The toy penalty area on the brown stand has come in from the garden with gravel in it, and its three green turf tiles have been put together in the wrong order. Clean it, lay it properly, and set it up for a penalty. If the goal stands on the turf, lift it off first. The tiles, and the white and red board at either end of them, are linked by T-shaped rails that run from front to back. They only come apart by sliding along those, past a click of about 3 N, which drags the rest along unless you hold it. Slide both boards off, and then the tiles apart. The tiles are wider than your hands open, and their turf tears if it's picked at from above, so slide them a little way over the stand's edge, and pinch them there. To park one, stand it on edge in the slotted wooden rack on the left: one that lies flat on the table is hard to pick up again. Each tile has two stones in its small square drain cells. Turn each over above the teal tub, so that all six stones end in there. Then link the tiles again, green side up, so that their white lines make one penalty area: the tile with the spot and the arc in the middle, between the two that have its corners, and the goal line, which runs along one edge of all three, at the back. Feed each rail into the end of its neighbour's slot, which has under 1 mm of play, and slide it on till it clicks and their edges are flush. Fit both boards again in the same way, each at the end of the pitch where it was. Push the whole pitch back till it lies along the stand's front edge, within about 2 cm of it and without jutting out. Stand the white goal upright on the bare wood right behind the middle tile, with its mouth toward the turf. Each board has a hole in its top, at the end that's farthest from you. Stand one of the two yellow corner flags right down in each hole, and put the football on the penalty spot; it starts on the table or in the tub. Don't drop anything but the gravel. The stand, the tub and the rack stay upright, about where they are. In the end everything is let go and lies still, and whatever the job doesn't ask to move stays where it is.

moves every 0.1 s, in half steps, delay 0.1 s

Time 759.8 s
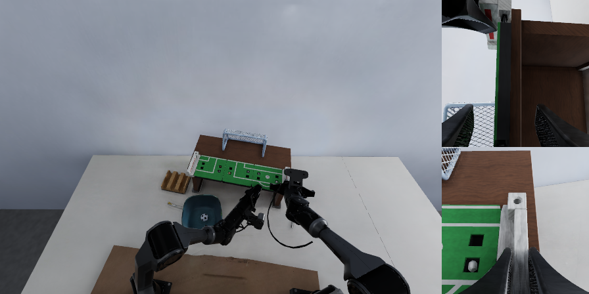C548 R573690367516556582598500481012 L541694362564501577499600500053

hold
R500500500500500500490 L511496512
L519496523
L527496529
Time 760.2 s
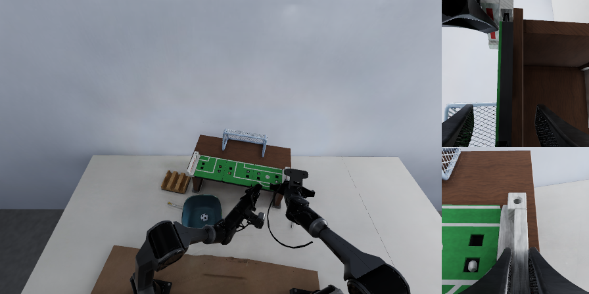C548 R573690367516556582598500481012 L542692364563499577500600501053

L529502531
L521508519
L510510510
L504510502
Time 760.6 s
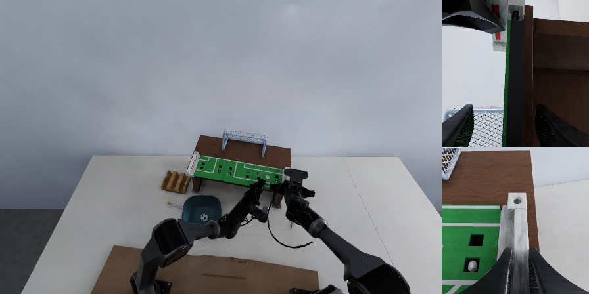C548 R573690367516556582598500481012 L546692368563498577501600501053

L502508498
L504506498498500502460
L502506498498500502460
L502506498498500502461
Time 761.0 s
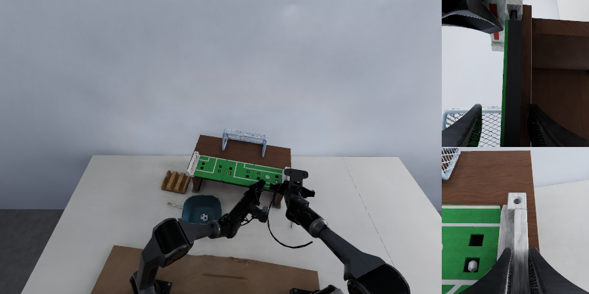C548 R573690367516556582598500481012 L546692368563499577501600501020

L502506498498502502481
L502502498500500502487
L502502498498500500487
L502502498498500502487
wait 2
R501498514 L502500498
R503496528 L502498498
R508496552
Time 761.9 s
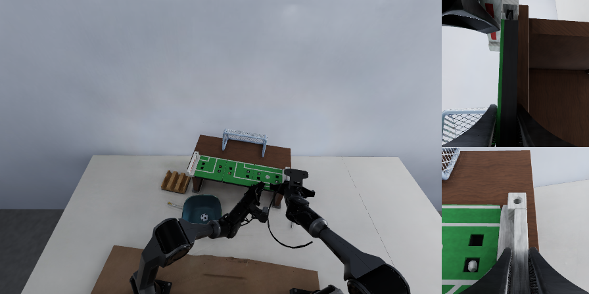C548 R574690367516556581598499481012 L546693369563500578500600500014

R511494572
R516494583
R516496585
R518496587
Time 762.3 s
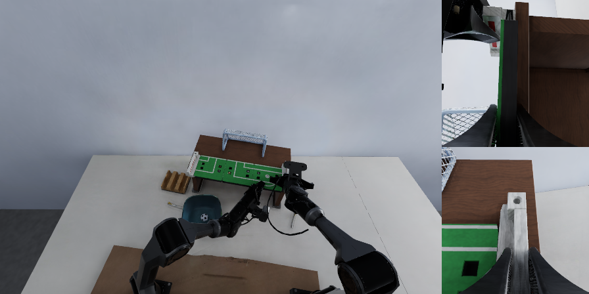C548 R575690378516556581598498481012 L546693369563500578500600500014

R518494587
R513494561
R511496556502502502490
R511496554
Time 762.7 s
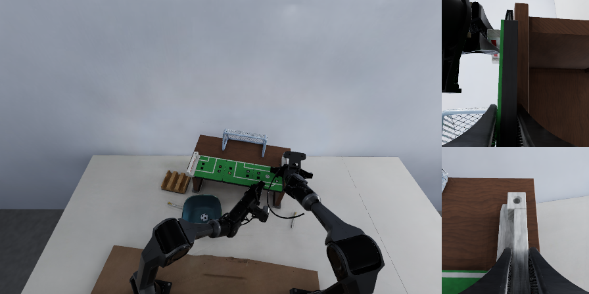C548 R577690388516556581598498482012 L546693369563500578499600500014

R513496555
R510496540
R506496536
R506496534
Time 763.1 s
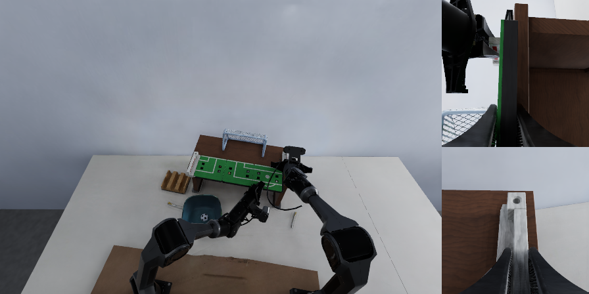C548 R579690394517556581598497481012 L546693369563500578499600500014

R506496534
R503496530504502504490
R503496528504502504490
R503496528502502506490
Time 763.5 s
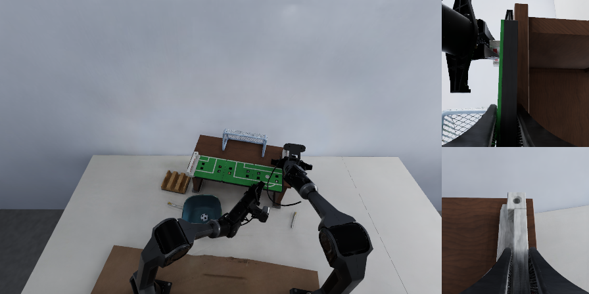C548 R580690397518556581598497481012 L546693369563500578499600500014

R503496530
R503498526
R501498520
R501498514
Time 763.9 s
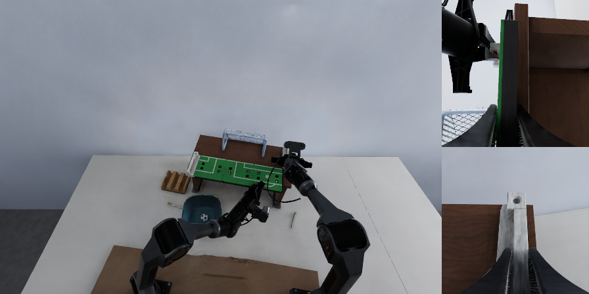C548 R580690400518557581598497481012 L546693369563500578499600500014

R501498512
R501498512
R501498512
R501498512
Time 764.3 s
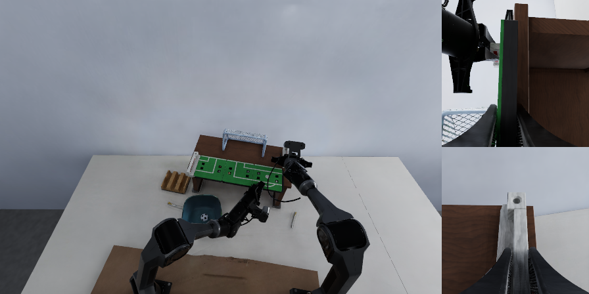C548 R581690400518557581598497481012 L546693369563500578499600500014

R500498510
R500498510
R498498508
R498498508
R498498508
R498498508
R498498508
R498498508
R498498508
R498498508
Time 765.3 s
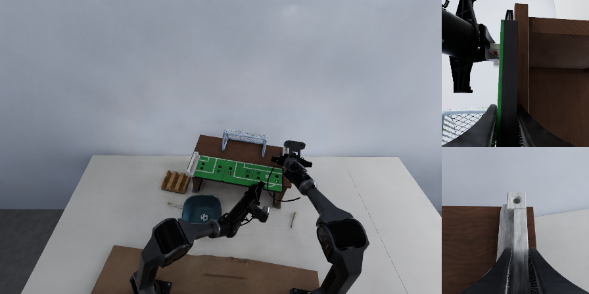C548 R581690400518556581598497481012 L546693369563500578499600500014

R498498506
R498498504
hold
hold
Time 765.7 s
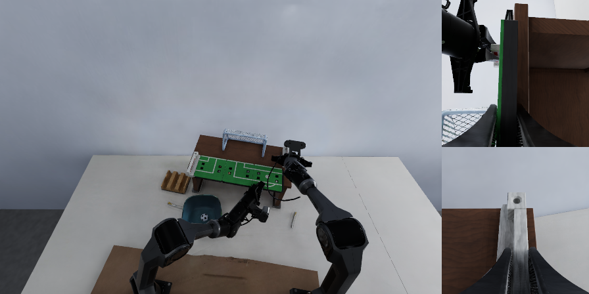C548 R581690401518556581598499480012 L546693369563500578499600500014

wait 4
R498498500502498500523 L500500500500500498540
R498498500502498500523 L500500500502500498540
R498498500502500498518 L500500500500500498532
R502492498 L500500500500500500512
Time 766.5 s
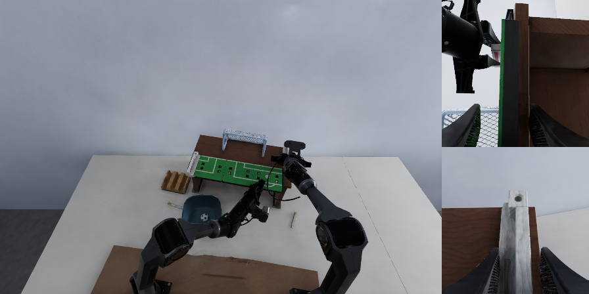C548 R580691401517557581598501479033 L546692369563500578500600501052

R502488498 L502502500
R500488498
R500490498
R500490496
R495464476 L479504471
R492440454 L455504442
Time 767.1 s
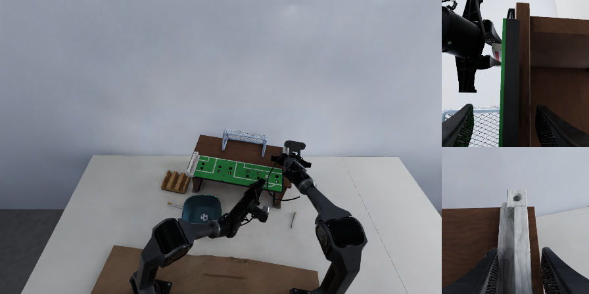C548 R581691401517557581598500479034 L545693368563500578499600500054

R486426427 L443492437483506487500
R482422409 L441476447469510473500
R472440379 L444462465446512457500
R469458355500498498500 L447462477428516451500
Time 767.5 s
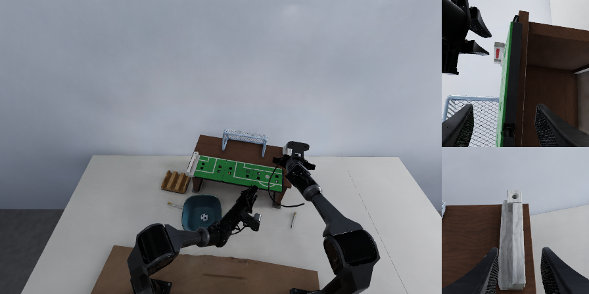C548 R578681388517556581598499479034 L536689357566503575511598486054

R453476360498494504500 L434470501418506450500
R442482379498490508500 L423478518412498452500
R410494418499480520520 L406486539414482456500
R381506448498474534520 L392492553414470460500
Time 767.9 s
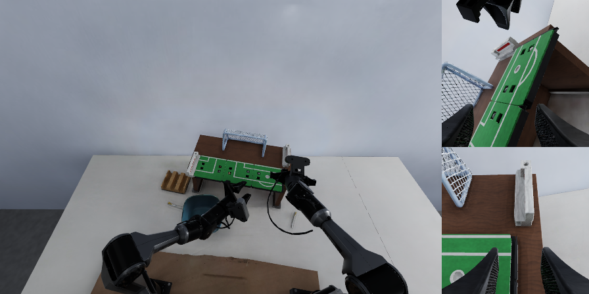C548 R568679369510558581599504484043 L524684358569518571537575445054

R352512469496468546511 L377490566420456464480
R331510478497464554500 L363490575424444464480
R321500481499462558500 L359492569430440467490
R321496481499464560500 L361494561436438467500
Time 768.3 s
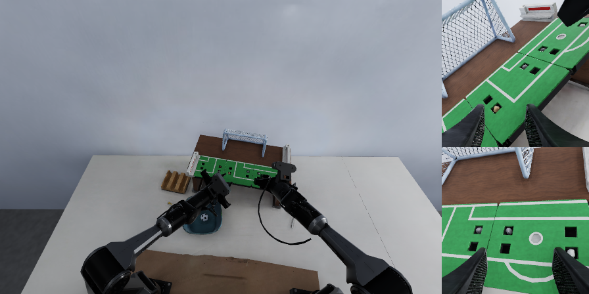C548 R543682365480559578595533500053 L503682369553537577566539436035

R327488482499472562500 L358492549442434467500
R333484484501478564500 L352490543450430468500
R333484482499484570500 L356490537461432476500
R333484478496488576500 L367492532469436479500
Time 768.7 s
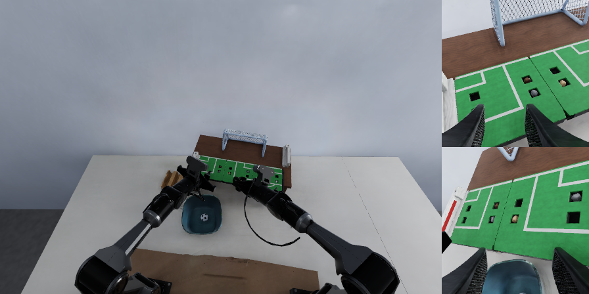C548 R511683362448546572573568509053 L479679376528554579593505463035

R355488473492502584500 L410502538481456487500
R376492470490514591500 L444514545492472494500
R431500487494540586500 L474516535498486500500
R476504505498560582500 L487512523498492502500
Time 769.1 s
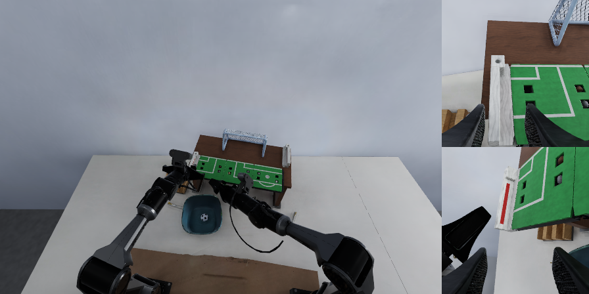C548 R492684358438526574538592500053 L471681380518558579597500477035

R509516518505578564500 L491500514
R523526521510588552500 L495498512
R521530523514574531500 L494500510
R519524525515558519500 L494502510
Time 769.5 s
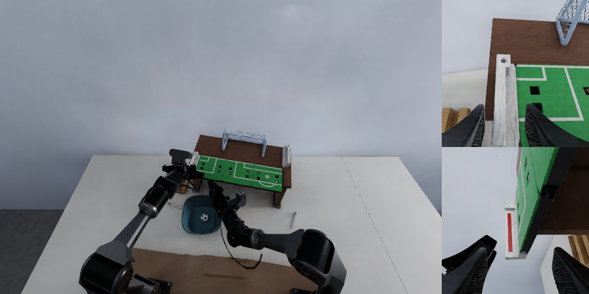C548 R491691363471509595505600493053 L471681381517558580598500479035

R508512540512534509500 L494500510
R498504552512520503500 L494500510
R494494536508508502500 L494500508
R497488520506502500500 L494500508
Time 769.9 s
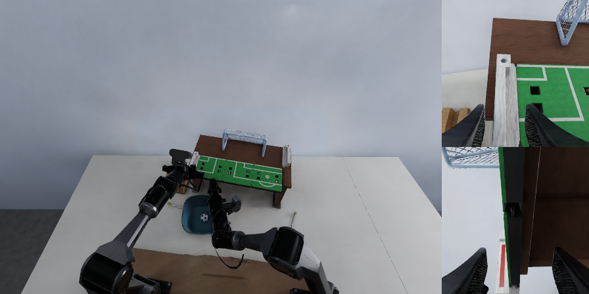C548 R492695370486503599500600497053 L471681381517558580598500479035

R498484504 L494500508
R496482500 L494500508
R494482498 L494500508
R494482498 L494500508
R494482498 L494500508
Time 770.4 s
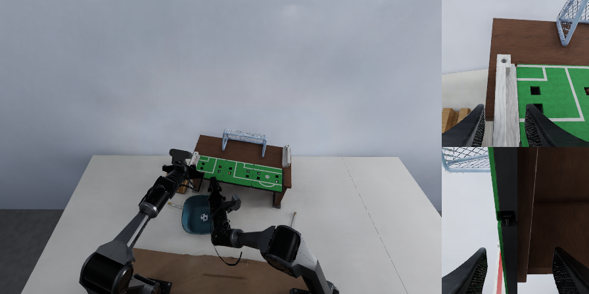C548 R492695371487503599500600497053 L471681382517558580598500479035

R494482498 L494500506
R494482498 L496500504
R494484498
R496484498
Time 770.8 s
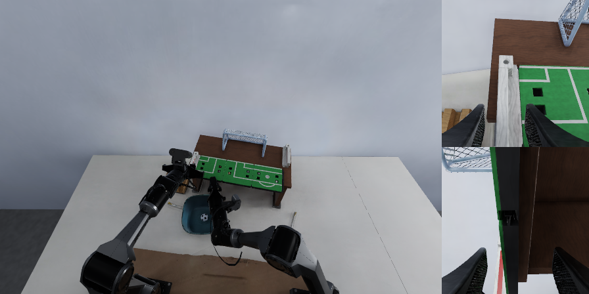C548 R492695371487502599501600498053 L471681382517558580598500479035

R498488498
R498490498
R500490498
R500492498
R500492498
R500492498
R498492498
R498492498
R500494498
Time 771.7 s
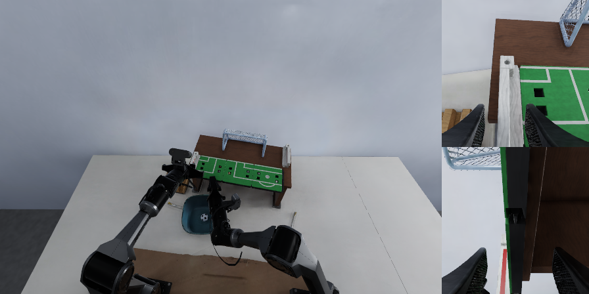C548 R492694371486502599501600499053 L470681382516558580598500480035

R498496498
R498496498
R498496498
R498496498
R498496498
R497496514 L502516510
R495494528 L505532518
R494496540 L505546526
R494508544 L505556524498498500500
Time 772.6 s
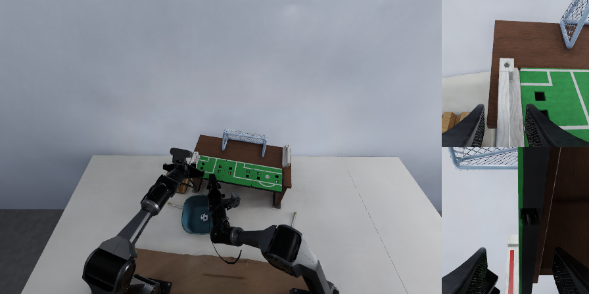C548 R491690375487499599499600501053 L471685386516557581598501479035

R495518530 L503544514
R497522516 L500526504
R496520506 L500512498
R498518504 L500508496
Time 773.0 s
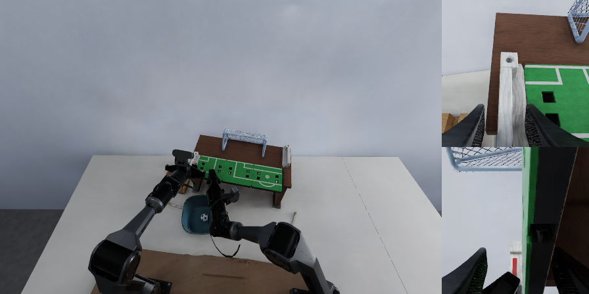C548 R491691378487499599499600501053 L471688388516557581598501480035

R498518504496500496460 L500510496498498498466
R498518504496500496460 L500510496498498498466
R498518504496500496460 L500510496498498498481
R500512502498500500480 L502512494496500500490
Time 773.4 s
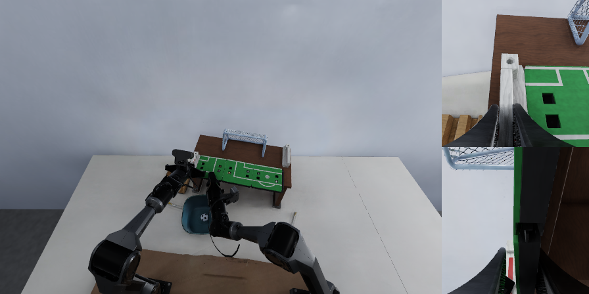C548 R491693378486501599502600499014 L471688388515556581598501481012

R500502502500500502487 L502510494496500498490
R500502502500500502487 L502510494496500500490
R500502502500500502487 L502510494
L502510494
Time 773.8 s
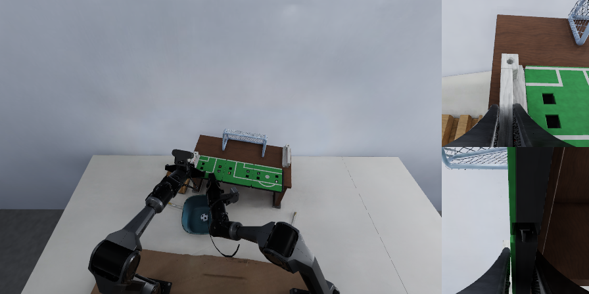C548 R491693378486501599501600499014 L471688388515556581598501480012

L502510494
R502500502 L502506508
R500500500 L505502520
R500500500 L508502542
L509502558
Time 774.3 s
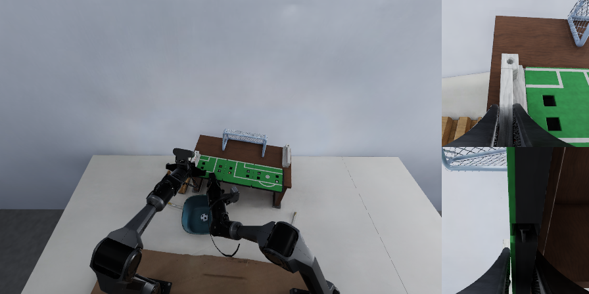C548 R491693378487501599501600499014 L472688391516557581598502480012

L511502566
L511502568
L511502570
L511502570
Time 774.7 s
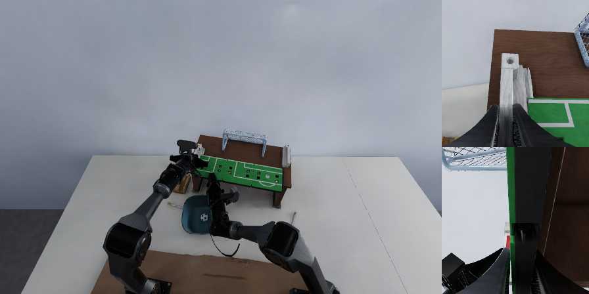C548 R491693378486501599501600499014 L474688403515557581598502480012

L508502544
L506502538
L506502536
L506502538
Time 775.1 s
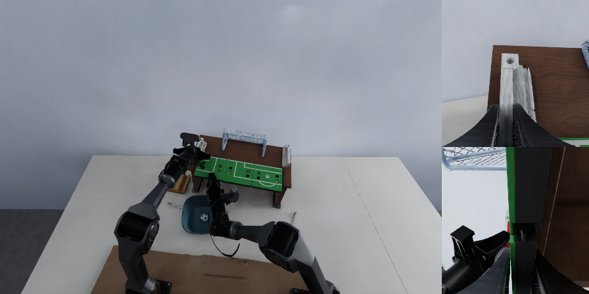C548 R491693378486501599501600499014 L476688412516557581598502480012

L503502524
L503502518
L505502516
L505502516
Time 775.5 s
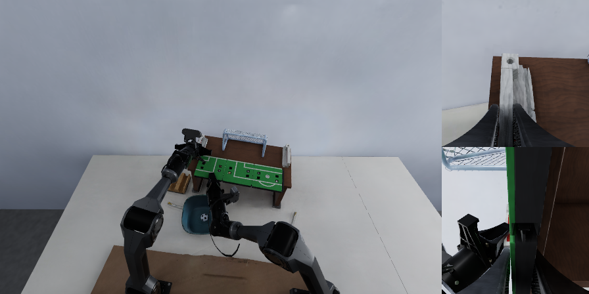C548 R491693378486501599501600499014 L477688417515557581598502480012

L505502514
L503504512
L503502512498500498490
L503502512
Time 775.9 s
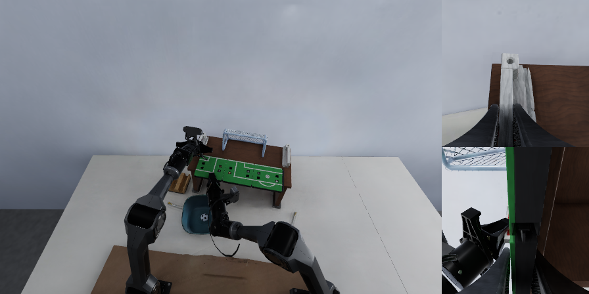C548 R491693378486501599501600499014 L477688420515557581598502480012

L502502508
L502504502
L502504498
L500504496
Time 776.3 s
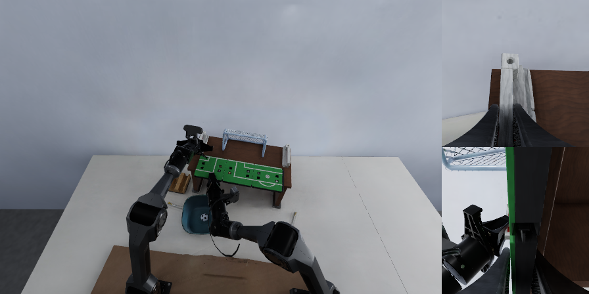C548 R491693378486501599501600499014 L478688422516557581598501480012

L500504494
L500504494
L500504494
L500504494
L500504494
L502504494
L502504494
L500504496
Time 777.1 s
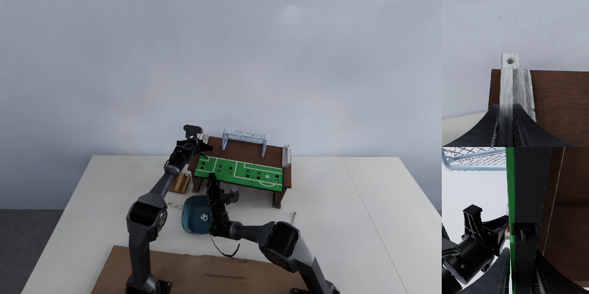C548 R491693378486501599501600499014 L478688422516557581598501480012

L500504496
L500504496
L500504496
L500502496
L500502496
L500502496
